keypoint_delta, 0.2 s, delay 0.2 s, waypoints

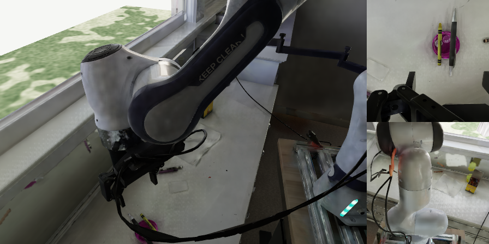R -106 496 345, 7 99 -8, -74 0 -67, 88. Camera 645, 0 63 78, 100 0 0

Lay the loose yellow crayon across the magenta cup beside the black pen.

done
